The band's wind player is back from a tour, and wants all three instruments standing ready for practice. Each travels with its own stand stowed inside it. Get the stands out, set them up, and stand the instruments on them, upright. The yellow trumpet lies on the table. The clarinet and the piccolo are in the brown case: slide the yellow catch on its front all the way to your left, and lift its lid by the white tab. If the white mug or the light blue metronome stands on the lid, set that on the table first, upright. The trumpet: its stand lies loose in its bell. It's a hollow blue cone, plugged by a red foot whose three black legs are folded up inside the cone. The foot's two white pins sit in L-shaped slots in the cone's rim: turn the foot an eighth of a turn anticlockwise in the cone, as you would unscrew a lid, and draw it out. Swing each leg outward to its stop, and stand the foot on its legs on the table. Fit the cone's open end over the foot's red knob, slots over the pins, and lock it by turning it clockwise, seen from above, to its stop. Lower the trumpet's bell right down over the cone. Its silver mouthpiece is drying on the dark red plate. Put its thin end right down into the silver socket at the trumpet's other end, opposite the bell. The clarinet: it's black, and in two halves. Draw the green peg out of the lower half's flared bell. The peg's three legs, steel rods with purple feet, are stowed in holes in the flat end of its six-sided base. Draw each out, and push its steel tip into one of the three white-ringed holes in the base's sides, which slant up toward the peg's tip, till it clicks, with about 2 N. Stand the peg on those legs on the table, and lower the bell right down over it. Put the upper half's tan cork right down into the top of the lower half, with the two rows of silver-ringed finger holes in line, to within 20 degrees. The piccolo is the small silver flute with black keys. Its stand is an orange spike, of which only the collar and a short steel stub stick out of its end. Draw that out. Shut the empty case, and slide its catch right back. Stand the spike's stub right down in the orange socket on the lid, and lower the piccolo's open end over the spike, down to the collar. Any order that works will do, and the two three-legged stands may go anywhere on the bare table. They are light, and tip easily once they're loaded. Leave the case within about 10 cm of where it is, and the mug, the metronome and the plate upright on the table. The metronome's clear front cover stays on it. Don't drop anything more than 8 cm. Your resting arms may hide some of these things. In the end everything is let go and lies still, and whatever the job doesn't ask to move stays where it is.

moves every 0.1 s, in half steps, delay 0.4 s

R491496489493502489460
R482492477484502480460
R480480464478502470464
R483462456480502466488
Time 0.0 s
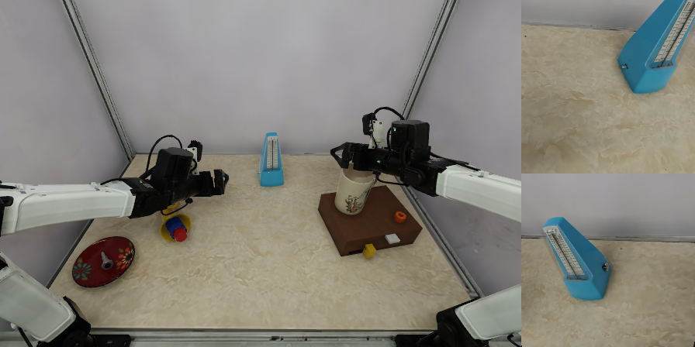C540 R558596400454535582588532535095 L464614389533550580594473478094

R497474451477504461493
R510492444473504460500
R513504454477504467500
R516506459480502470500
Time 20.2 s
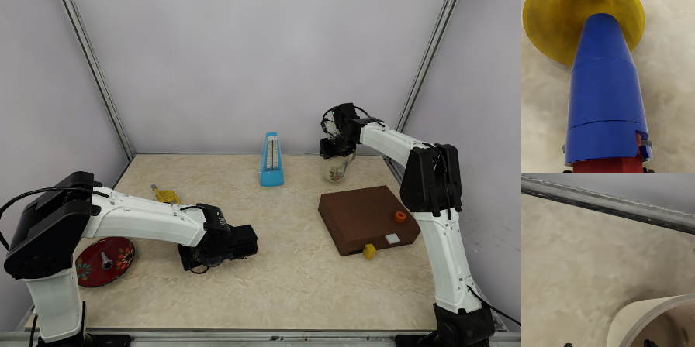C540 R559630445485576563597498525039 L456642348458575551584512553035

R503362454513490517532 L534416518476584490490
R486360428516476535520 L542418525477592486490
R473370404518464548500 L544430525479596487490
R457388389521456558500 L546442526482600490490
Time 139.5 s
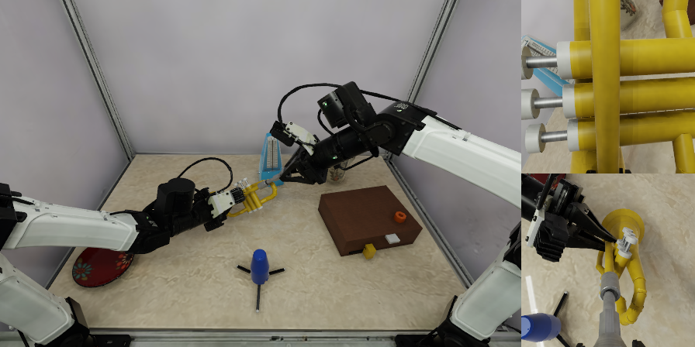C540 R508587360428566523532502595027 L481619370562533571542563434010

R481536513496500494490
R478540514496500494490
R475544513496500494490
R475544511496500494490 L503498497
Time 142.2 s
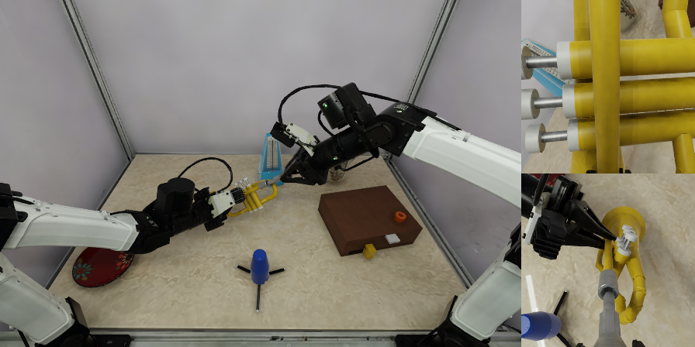C540 R509587360429566523532502595027 L481619370563533571542563434010

R504492499 L495504503
R501494498 L495504503
L496504501
L496504501
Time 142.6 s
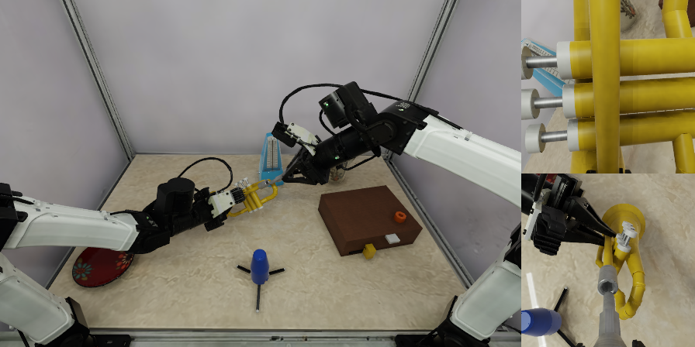C540 R510587360429567522532502595027 L481619370562533571542563434010

L498504499
hold
L499504497
hold
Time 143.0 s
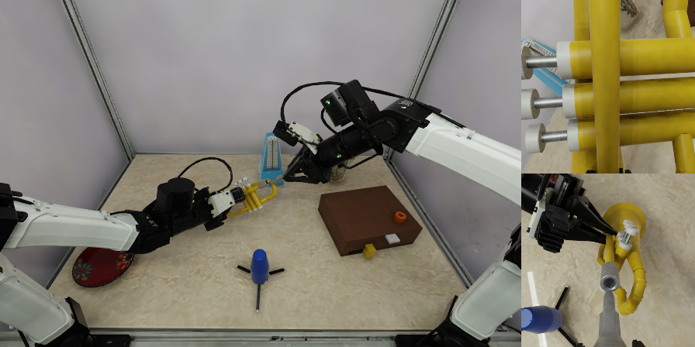C540 R510586359429567522531502595027 L481619370562533572542563435010

hold
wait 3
R495500503
R489502503498500499490
R489502503
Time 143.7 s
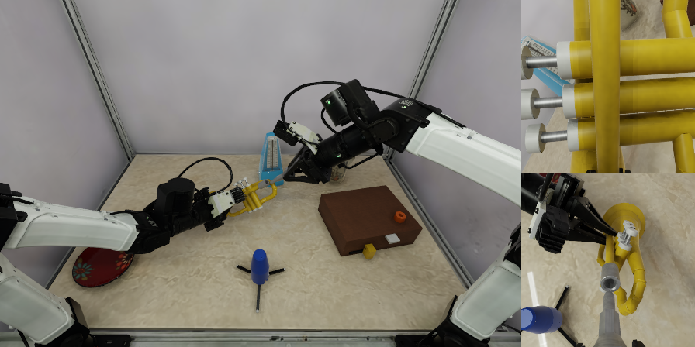C540 R510586359429567522531502595027 L481619370562533571542563435010

R491504503
R493516502495502496490
R495524503493502496490
R495524503493502496490
R495524503493502496490
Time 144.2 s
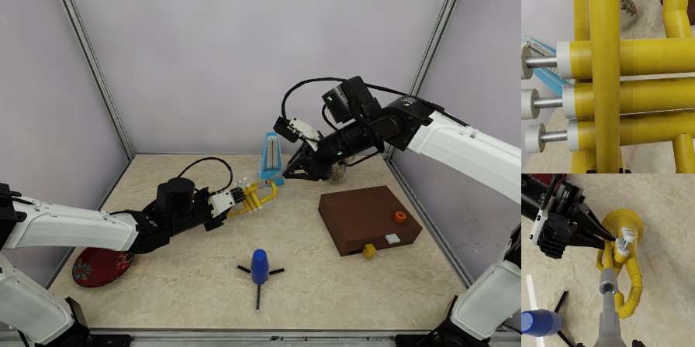C540 R510584359428566523531501595027 L481619370562533571542563435010

R495522503495502496490
R495522503495502496490
R497520503495502496490
R499516502
R500510500
R501506498
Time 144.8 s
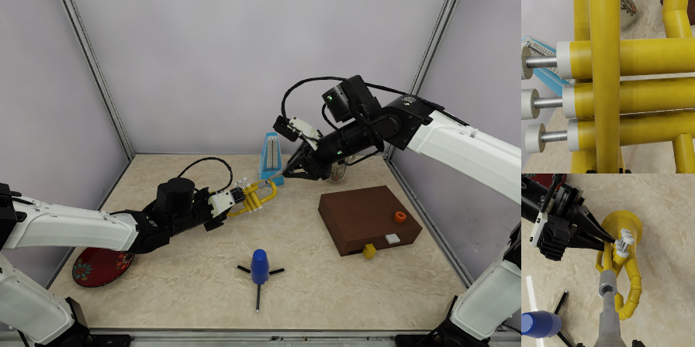C540 R510584360428566523531502595027 L481619370562533571542563435010

R501504498
R501504498
R503504499
R503504499
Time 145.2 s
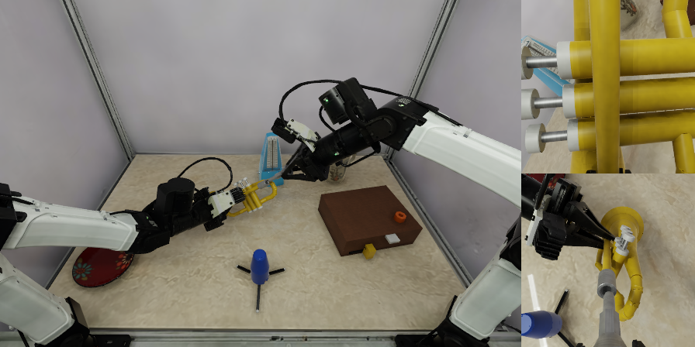C540 R509586360429567522532503595027 L481619370562533571542563435010

R501504498
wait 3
R501502498
R503504497
R503504497
hold
R501490498
R500486500
R500486500
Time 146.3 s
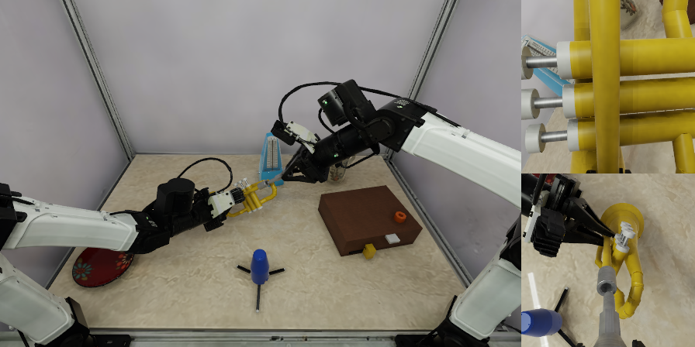C540 R510588360430568521532504595027 L481619370562533571542563435010

R500488500
R500488500
R500488500
R500488500
R500488500
R500488500
R500488500
R500490500
R499494502
R499496502
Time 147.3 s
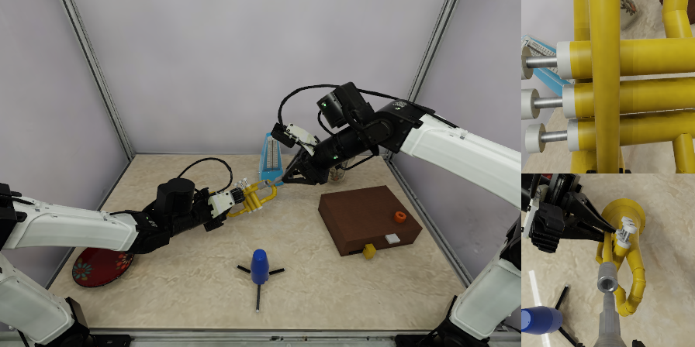C540 R510588360430568521532504595027 L481619370562533571542563435010

R499498502
R499498502
hold
R497498501
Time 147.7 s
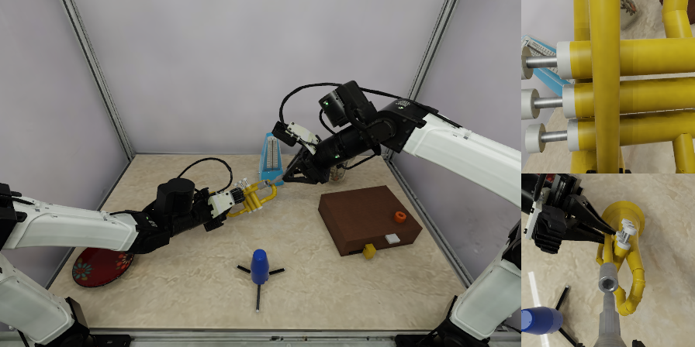C540 R510587360430568522532503595027 L481619370562533571542563435010

R497496503
R497496501
R497496501
R497496501
R497498501
R497496501
R497498501
hold
R499504502
R499506502
R499506502
R500506500
R500506500
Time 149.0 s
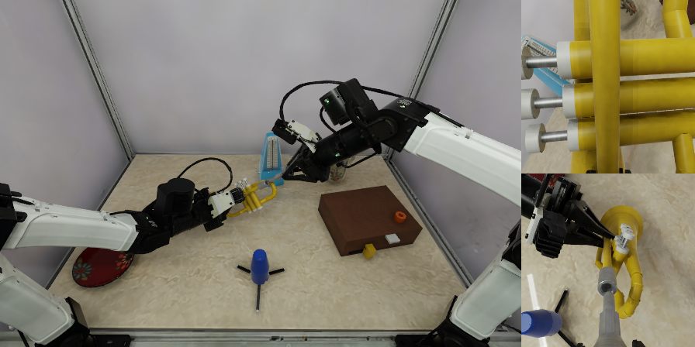C540 R510586360429567522532503595027 L481619370562533571542563435010

R500506500
R500506500
R500506500
R500506500
R500506500
R500506500
R500506500
R500504500
R500504500
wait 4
R498504499
R496506501
R493508502
R493508502
R491510501
R489508503
R489510503
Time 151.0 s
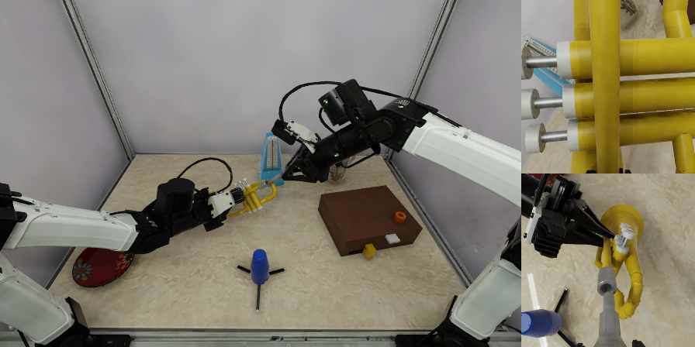C540 R510587360429567522532503595027 L481619370562533571542563435010

R488510504
R485512508
R482514509
R482516509
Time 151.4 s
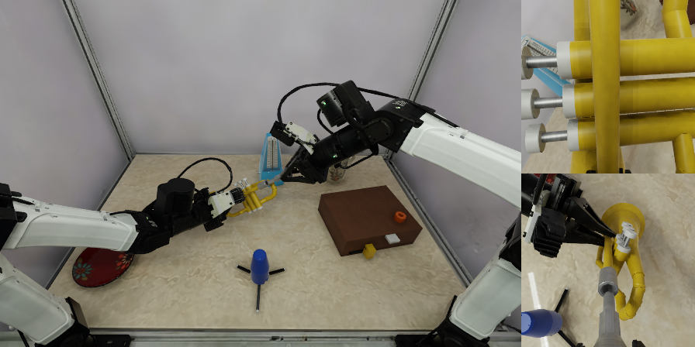C540 R509587360430568521532504595027 L481619370562533571542563435010

R482520509
R483522507
R483522507
R483522507
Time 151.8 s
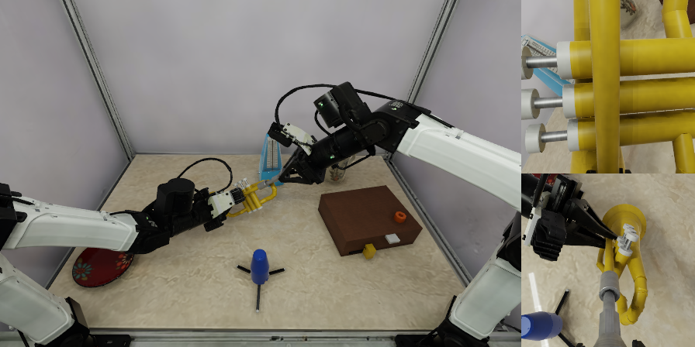C540 R508588360429568521532504595027 L481620370562533571542563434010

R480522508
R483522507
R485520506
R490514505
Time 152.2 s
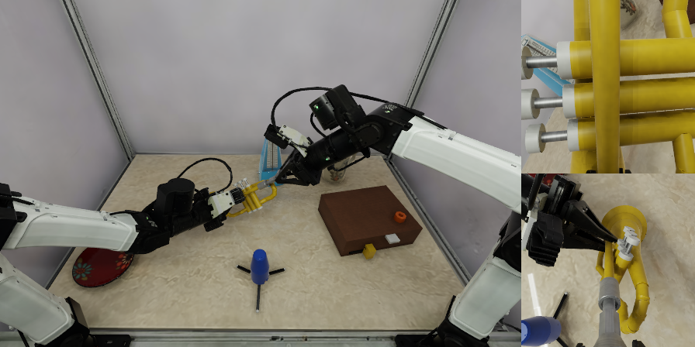C540 R506590361429568521532503595027 L481620370562533571542563434010

R494512504
R494512504
R494512504
R495510503
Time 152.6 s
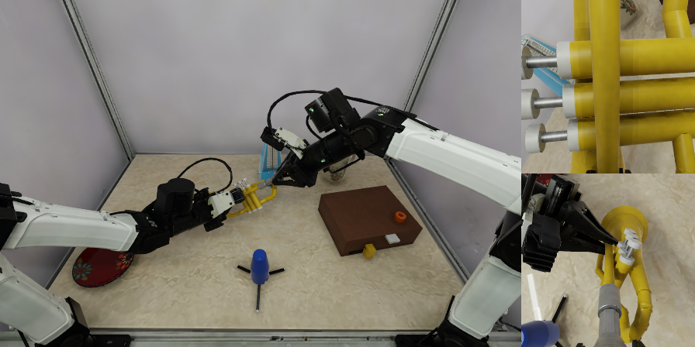C540 R504591361429568521532504595027 L481620370561533571542563434010

R496506501 L504494499
R496504499 L504492499
L504492499
R500500500 L506492500
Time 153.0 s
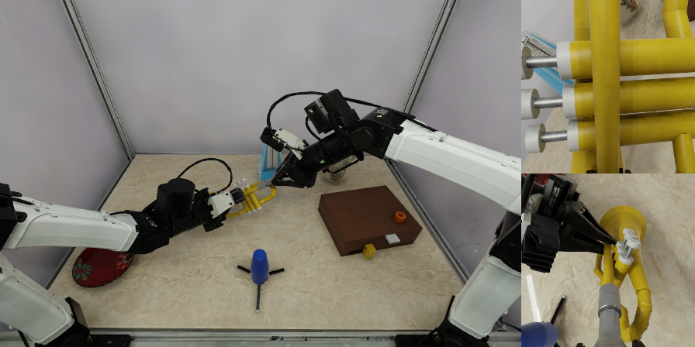C540 R504592362429567522532503595027 L480620370560535572542563435010

R500500500 L506490500
L506490500
L506490500
R500500500500500500520 L506490500
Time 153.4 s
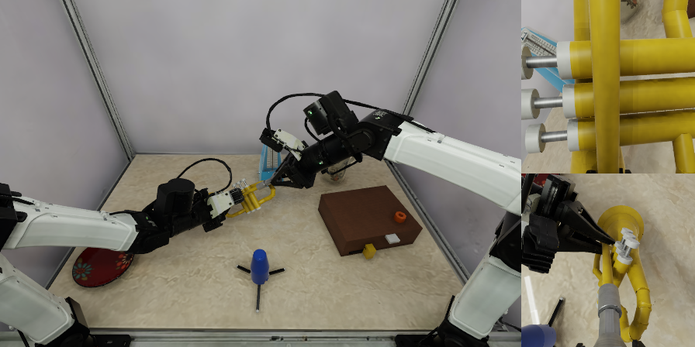C540 R504593362429567523533503594027 L480621370560535572542563435010

R500500500500500500520 L506490500
R500500500500500500519 L506490500
L502496501
R504502501
R504502501 L497502503
R504502501 L497502503
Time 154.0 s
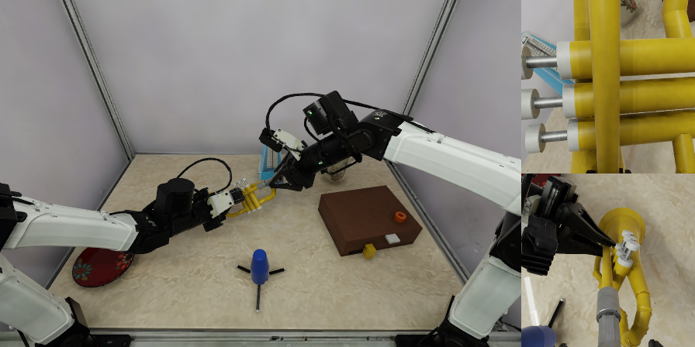C540 R503592362429567523532502595045 L481619370562533571542563434010

R504502499 L497502503
R504502499 L497502503
R527482496 L497502503
R547462491
R566454484499504497500
R578442475498506499500
R584454469500514500500
R585482465498520499500
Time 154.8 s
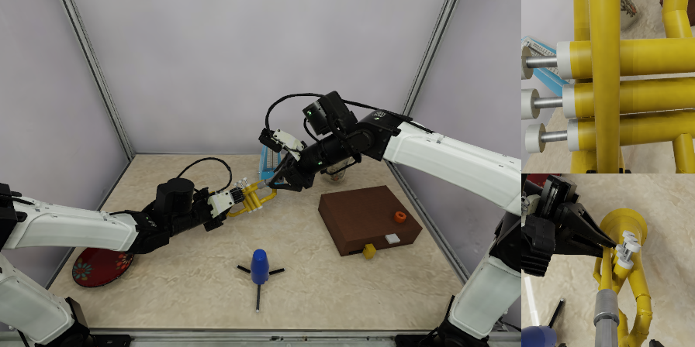C540 R504593362430567522533503595045 L481619370562533571542563434010

R573506470495520496500
R572532480494526494500 L500480500
R571538490494532494500 L500460500
R575544489496536494500 L498444499
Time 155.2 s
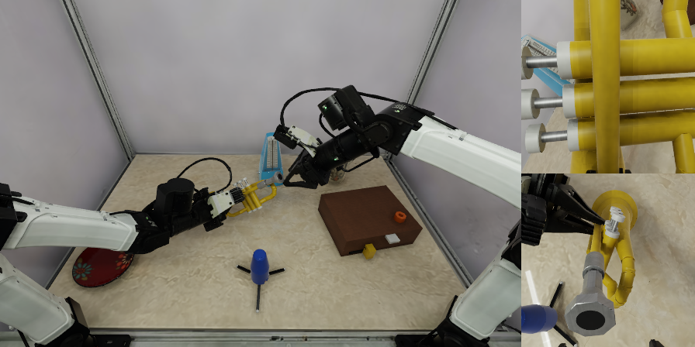C540 R515590360432569525538505592045 L481619370562533571542563434010

R578534492501538498500 L501436492501502496491
R575526496504540499500 L503444486500502494491
R574526499506540500500 L504460480496502494491
R573530501504540499500 L514474465489506488491
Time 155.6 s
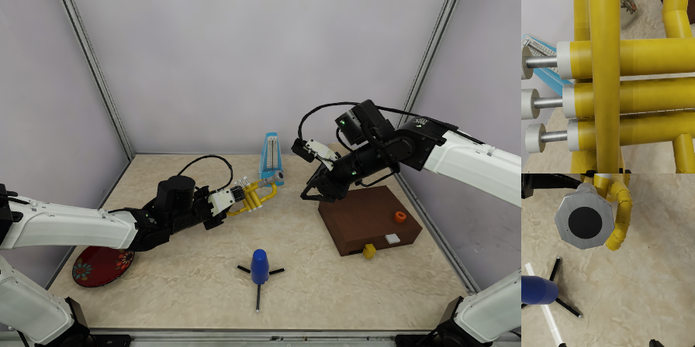C540 R525600356440576526550509586045 L481616370561534571542563434010

R575536502504540499500 L520476454486508478491
R575536502504540501500 L524472447486508472491
R574538499502540501500 L523468442485510468491
R572536499502540501500 L522472440484510465491
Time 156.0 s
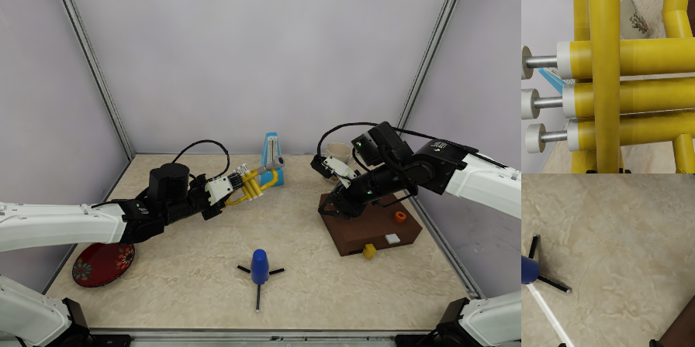C540 R536608353448578534563509577045 L482606369563530571543562435010

R570536498503540499500 L520478441484510465491
R571542496501540498500 L518482439482512465491
R571544494503540497500 L516486438482512466491
R571546494503540497500 L514484439482512466491
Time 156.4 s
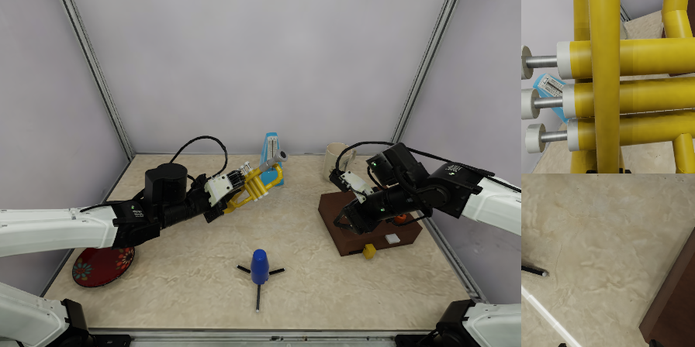C540 R548617351456580541576509564045 L486600361570525567548554430010

R568550493508540496500 L513480437480514464491
R566552492511540497500 L512478439480514464491
R561552493514538496500 L509480440482514466491
R560552497520538498500 L511480434478518465491
